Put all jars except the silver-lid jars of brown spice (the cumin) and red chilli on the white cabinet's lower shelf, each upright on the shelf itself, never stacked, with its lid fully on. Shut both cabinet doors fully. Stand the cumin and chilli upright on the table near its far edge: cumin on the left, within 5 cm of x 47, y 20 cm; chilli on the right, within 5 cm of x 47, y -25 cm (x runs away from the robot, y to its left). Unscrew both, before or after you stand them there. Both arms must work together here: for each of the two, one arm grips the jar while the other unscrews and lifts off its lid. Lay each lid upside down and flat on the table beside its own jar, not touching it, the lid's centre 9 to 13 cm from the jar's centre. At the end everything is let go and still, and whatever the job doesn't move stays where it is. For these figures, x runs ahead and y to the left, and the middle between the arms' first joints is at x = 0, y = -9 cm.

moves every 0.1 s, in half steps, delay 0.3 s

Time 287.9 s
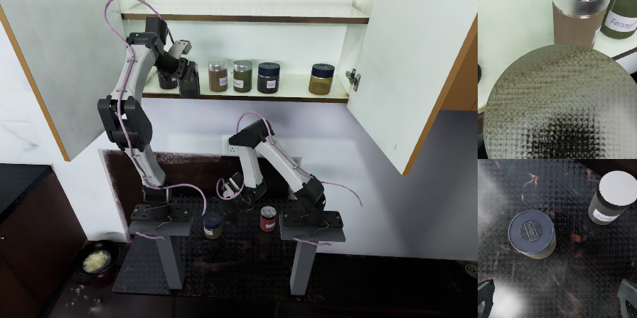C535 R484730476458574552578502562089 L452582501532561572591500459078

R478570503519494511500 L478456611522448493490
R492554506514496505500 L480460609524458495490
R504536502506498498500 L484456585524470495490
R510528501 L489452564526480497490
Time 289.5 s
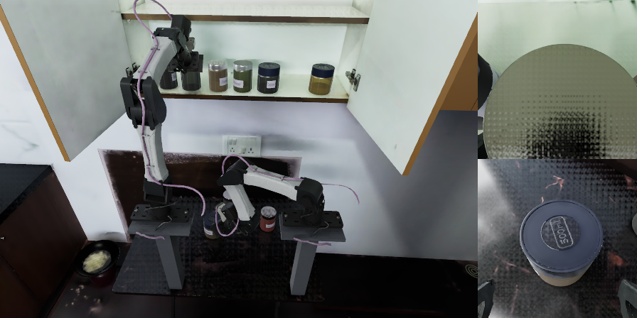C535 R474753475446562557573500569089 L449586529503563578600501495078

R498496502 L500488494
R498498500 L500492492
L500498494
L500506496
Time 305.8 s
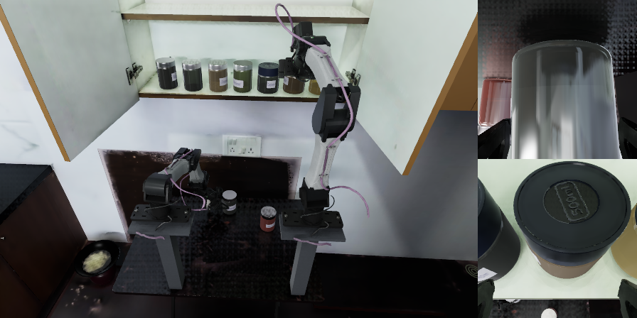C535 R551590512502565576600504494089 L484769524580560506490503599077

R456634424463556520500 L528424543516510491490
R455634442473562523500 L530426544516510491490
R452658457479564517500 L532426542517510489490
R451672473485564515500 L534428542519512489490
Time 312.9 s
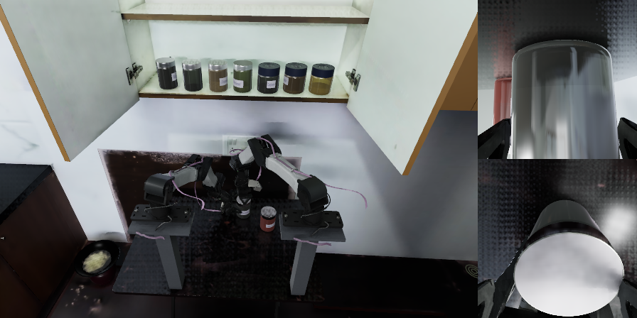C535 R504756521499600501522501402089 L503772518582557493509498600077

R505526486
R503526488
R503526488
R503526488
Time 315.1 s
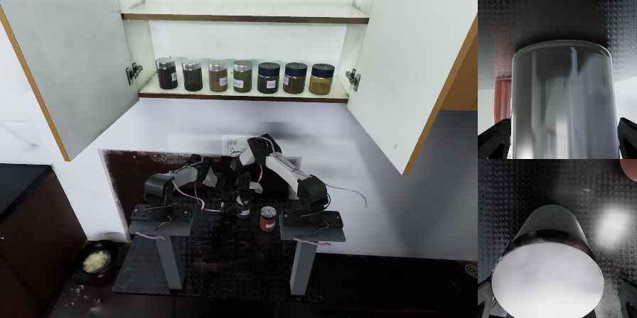C535 R506757518500600499522499402090 L503772518582557493510498600077

R489464515
R491474516
R494490508
hold
R498504500
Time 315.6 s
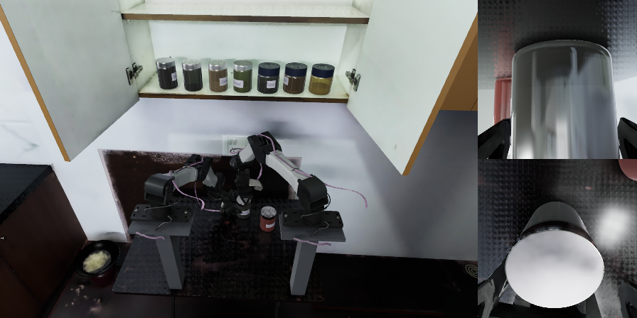C535 R505752520499600500522500402090 L503772518582557493510498600077

R498504500
R498504500
R500504502
R500504502
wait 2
R500504500
R500506498
R500506498
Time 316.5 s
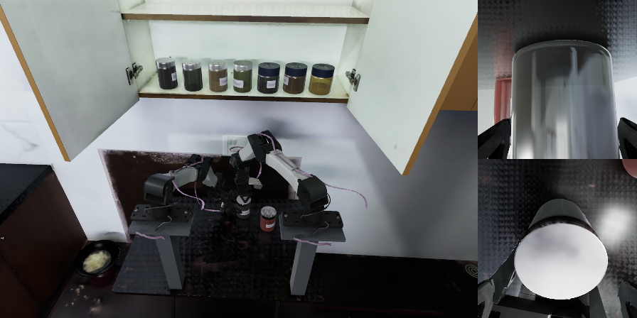C535 R504751520499600500522501403090 L503772518582557493510498600077

R500506498
R502512496
R502518492
R503528490
R503538486
R505542484
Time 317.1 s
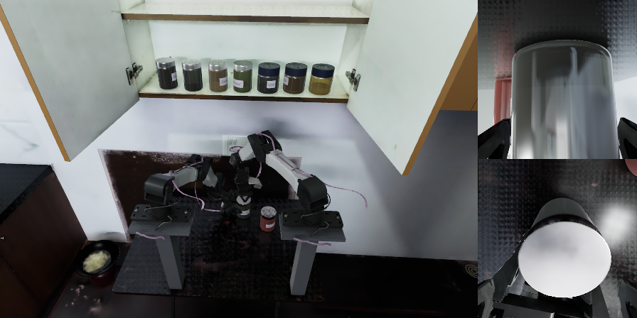C535 R504751521498600501522502403090 L503772518582557493510498600077

R507542484
R507530486
R505522490
R505516490
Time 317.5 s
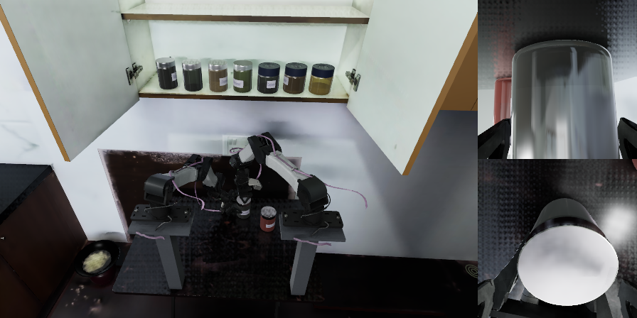C535 R504755520498600501522502403090 L503772518582557493510498600077

R505516490
R505516486
R505516486
R507520486
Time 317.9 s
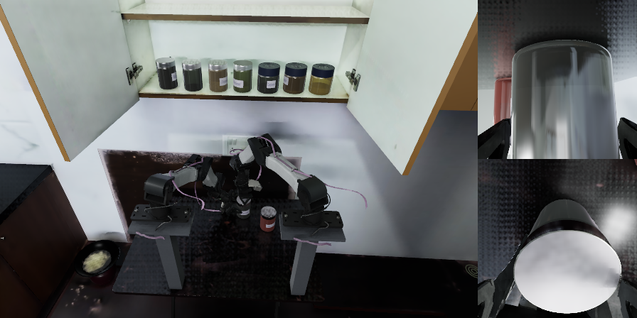C535 R504755521498600502522502403090 L503772518582557493510498600077

R505522490
R502524492
R502526492
R505526490
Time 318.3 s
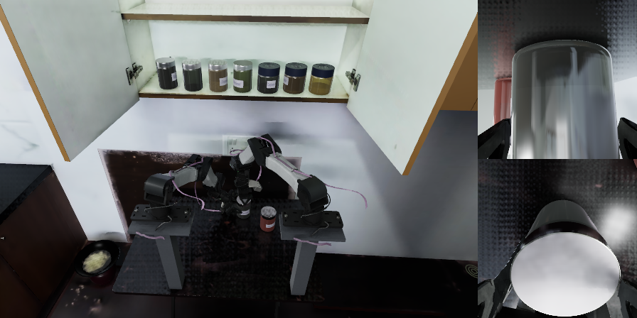C535 R504756520498600501522501403090 L503772518582557493510498600077

R505526490
R505526490
R505526490
R505526490
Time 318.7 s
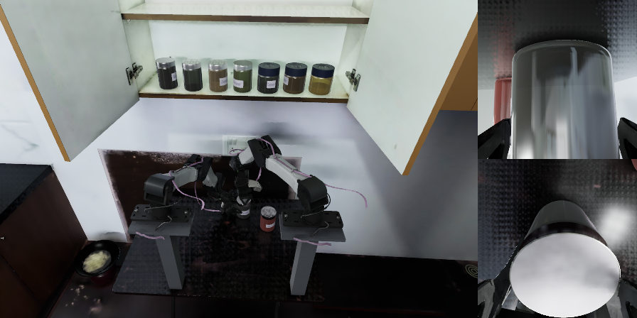C535 R504756520499600500522500403090 L503772518582557493510498600077

R505524490
R505524490
R505524490
R505524490
R505524490
R505524490
R505524490
R505524490
R505510490
R505494490
R505480488
R505466490
R502468492
R498464502
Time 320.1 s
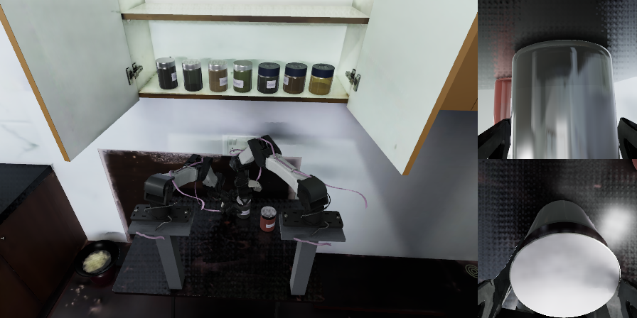C535 R505756520498600501522501403090 L503772518582557493510498600077

R491456514
R491456514
R491456514
R491456514
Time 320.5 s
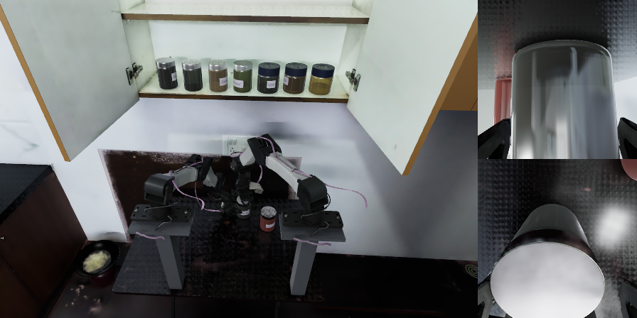C535 R506757518499600500522500403090 L503772518582557493510498600077

R491460514
R491468514
R496484508
hold
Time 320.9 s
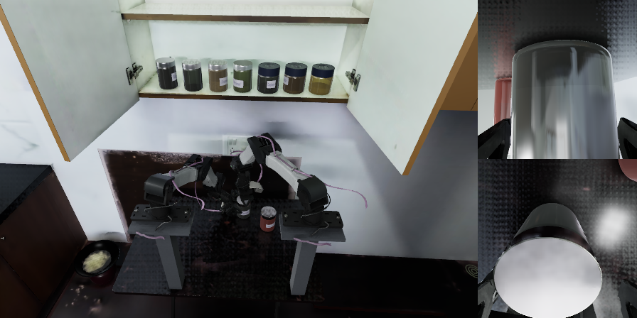C535 R505754518499600499522500403090 L503772518582557493510498600077

R502506496
R500506496
R500506498
R500506498
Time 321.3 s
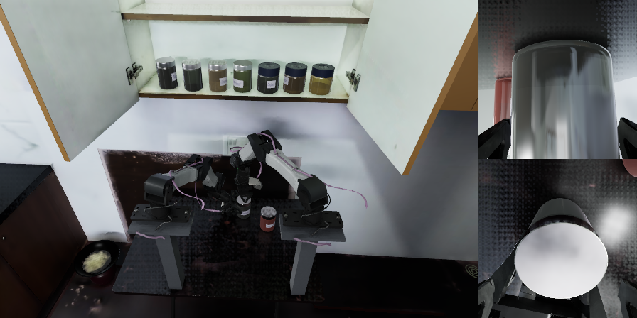C535 R504751519499600500522501403090 L503772518582557493510498600077

R502504500
R502504500
R502504500
R502504500
R502504500
R502510498
R502516496
R500526496
R500536494
R500540494
R503544490
R503534490
R502526492
R500518494
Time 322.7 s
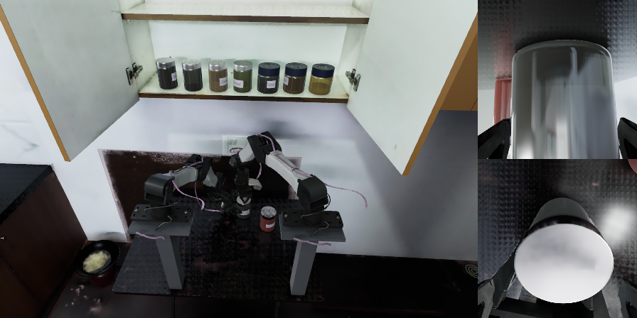C535 R504754520498600501522501402090 L503772518582557493510498600077

R500518494
R502518492
R503520490
R503522490
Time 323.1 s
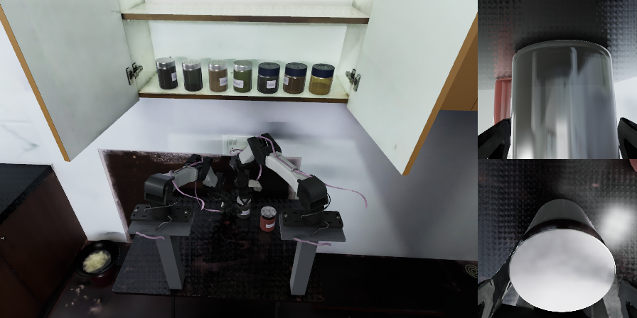C535 R504755520498600501522502402090 L503772518582557493510498600077

R502522494
R500516500
R498512506
R498506506
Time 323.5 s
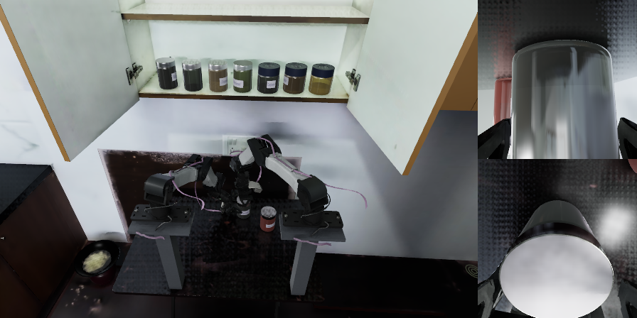C535 R505758518499600500522500402090 L503772518582557493510498600077

hold
R504500496
R504500494
R504500494
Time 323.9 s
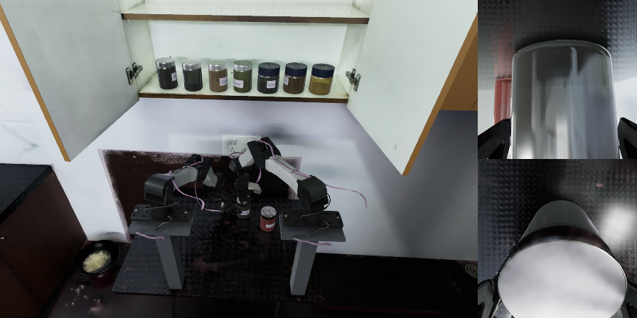C535 R504759520498600501522502403090 L503772518582557493510498600077

R504500496
R502500496
hold
hold
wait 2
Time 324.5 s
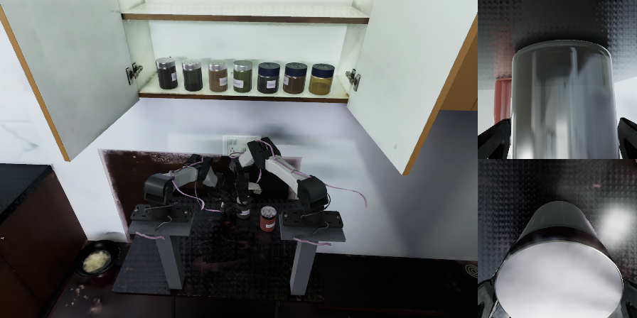C535 R504759519499600500522501402090 L503772518582557493510498600077

R500500502500500500460
R500500502502500500460
R500500502502500500460
R500502502502500500460
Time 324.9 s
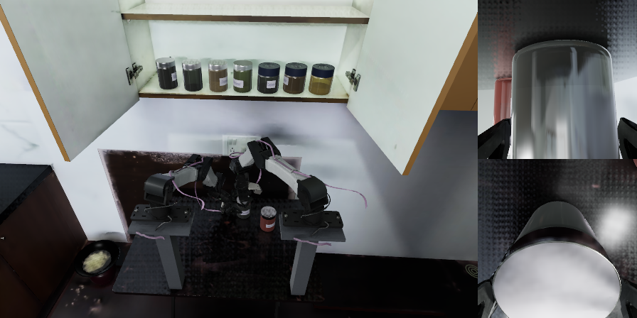C535 R504759519499600500522500403077 L503772518582557493509498600077

R500502502502500500460
R500500502502486500490
R500500502502472500490
R500500502502436500490
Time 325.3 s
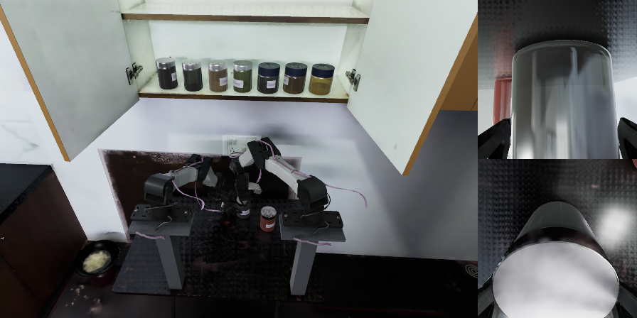C535 R504759519499600500522500403077 L503772518582557493509499600077

R500500500502404498490
R500500500502370498490
R500498500502344498490
R500498500502332498490
R498498502502326498490
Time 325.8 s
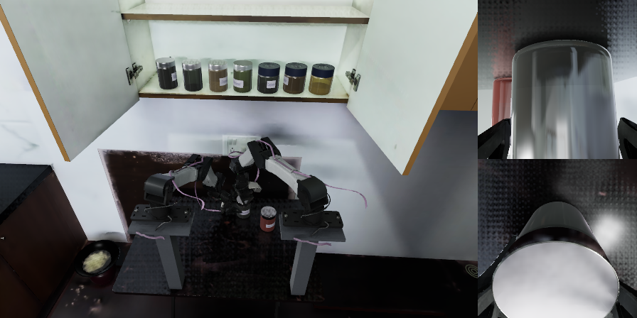C535 R504759519499600500558500419077 L503772519582557494509499600077

R500498498504318494490 L504500496
R500498498506314494490 L506502494
R500498500504316494490 L506502494
R498496500504318496490 L506500494
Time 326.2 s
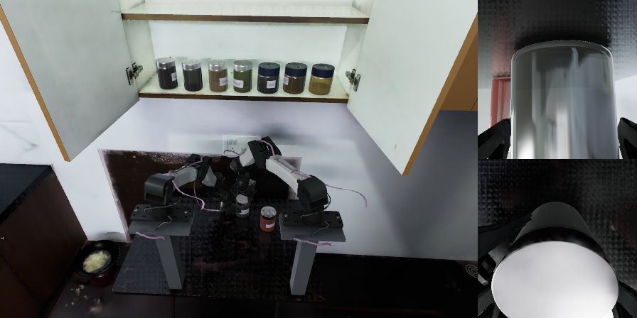C535 R504759519498600499596502471077 L502772519582557494508498600077

R498494500504318496490 L506500496
R494494502502320498490 L504500496
R494500498502328498490 L504500498
R494504498502336500490 L504498498
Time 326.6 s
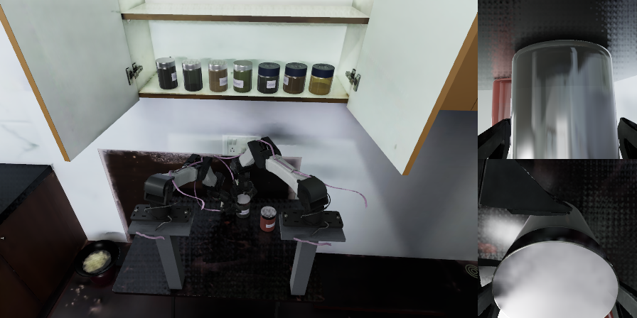C535 R505758519501600498580500560077 L503772519582557494509498600077

R492504496500362500490 L502498498
R492504496500386500490
R492500494500422502490
R490496495500450504490
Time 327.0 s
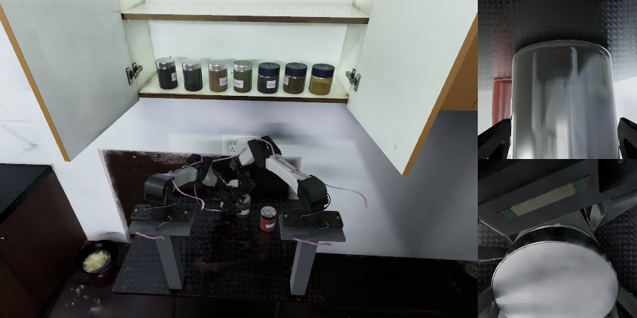C535 R505757519503600499529500596077 L503772519582557494509498600077

R490484493500470504490
R490472495500480504490
R490458495500486504490
R486444501500488506490
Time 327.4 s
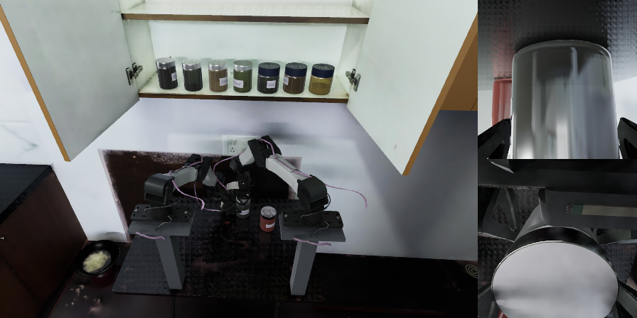C535 R505757520503600501501499600077 L503772519582557494509498600077

R480436507500490506490 L492500506
R478434509500492508490 L489500511498494500490
R477444511500494508490 L491500510
R479454511500494508490 L492500508
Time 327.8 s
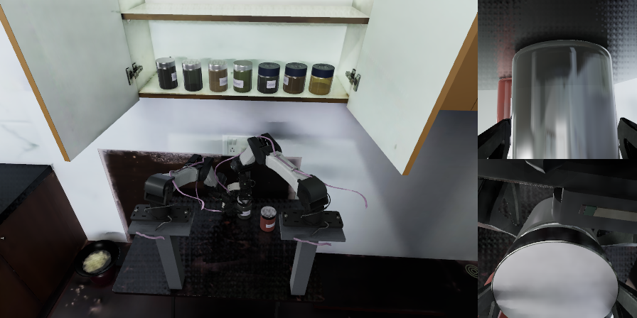C535 R507754518505600500497500600077 L505772517581557491512498599077

R479460513502496508490 L494500506
R479462513502496508490 L494500506
R479462515502496508490
R479460517502496508490
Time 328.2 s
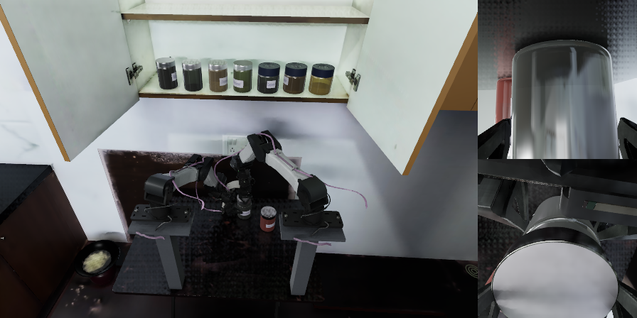C535 R507753517505600499497501600077 L504772518582557493510499599077

R479464517504496508490
R485474513504498506490
R492488504
R500504496
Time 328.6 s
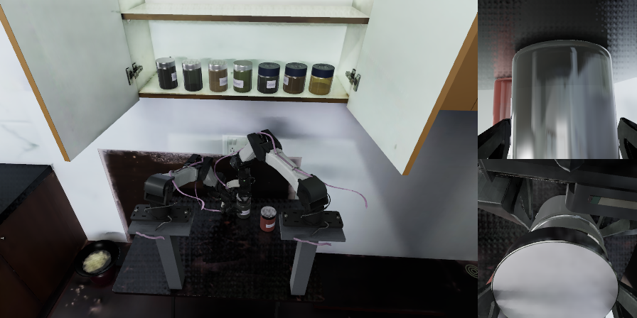C535 R505750518503600500496500600077 L504772518582557493509499600077

R504510494
R504510496
R502508498
R502508498
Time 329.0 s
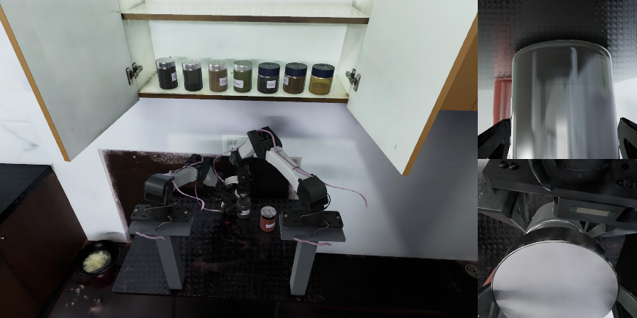C535 R504747519501600500495500600077 L504772518582557493509499600077

R502506498
R502506498
R504506496
R504506496
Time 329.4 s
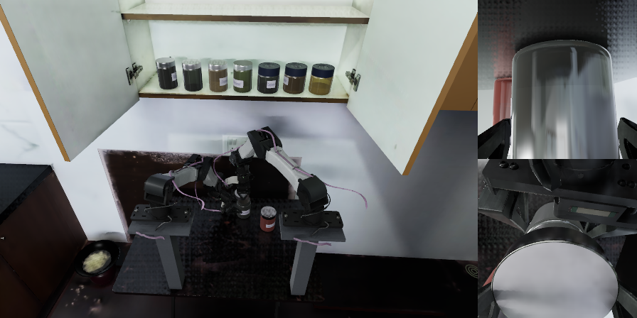C535 R504747519500600501495499600077 L504772518582557493509499600077

R504506496
R502492498 L507474514504500498490
R502478498 L514450531510502495490
R500454504498506508490 L512430535510500495490
R495430512497510518490 L512408545512500493490
R482414535498522538490 L499404550514498493490
R473410555499532554490 L487410555516496491490
R473426567497542568490 L461430552514492493490
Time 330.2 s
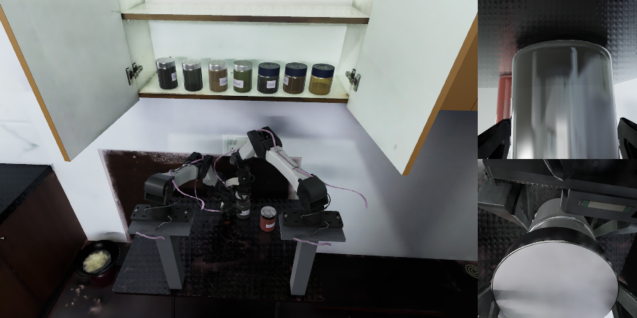C535 R505747516500600497495503600077 L503769517581558491509502600077

R471442563494544576490 L442452543512490495490
R467452560492546582490 L402468543508484494490
R461452562490544584490 L373472552510478495490
R454450570491544588490 L349470558512472495490
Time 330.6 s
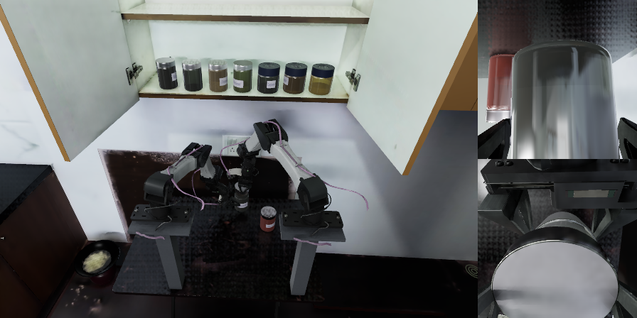C535 R504738523474596498512506599077 L498761522582558497503500600077

R454456572491544588490 L339464562514470495490
R461468564487540589490 L341460562516470495490
R467478556485536591490 L345460560516470495490
R475474559483530593490 L347462552516470495490
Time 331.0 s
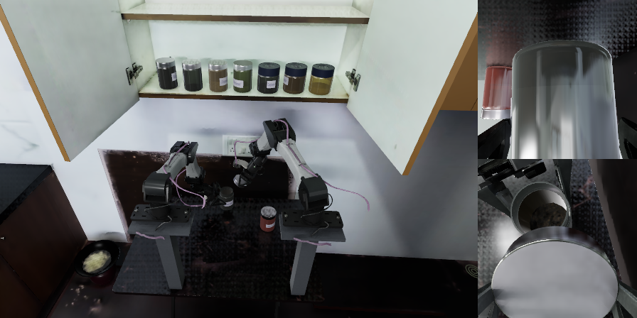C535 R500732532440580504531518593077 L473763527580559511485503599077

R481462565485528593490 L345466546514468497490
R487450567488524585490 L356470543514470497490
R491440564488522579490 L366472543514470497490
R493438550489516568490 L410476539514480497490
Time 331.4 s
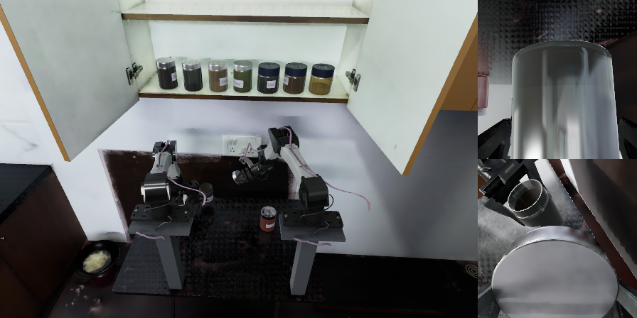C535 R498734539415551513538541583077 L445762534575559530463500593077

R498438538491514560490 L453486526510490497490
R503444524494508544490 L489494511506498496490
R505450516496506532490 L512502499502504494490
R507458512501504520490 L519520487500504494490
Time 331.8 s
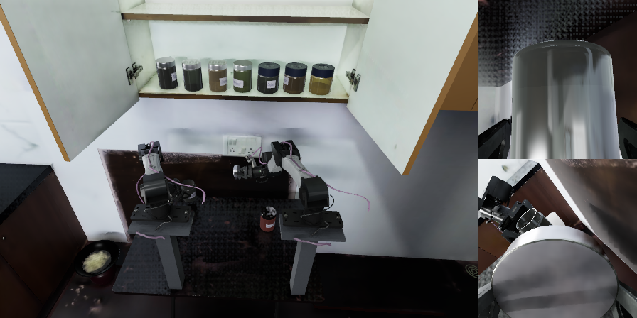C535 R496731547405520523530562573077 L424760540568558545448495585077

R507468510505502512490 L521534481498504494490
R508478508508502508490 L521544475496504494490
R510486507508502506490 L521546473494504494490
R510492505508502504490 L521542475494504494490
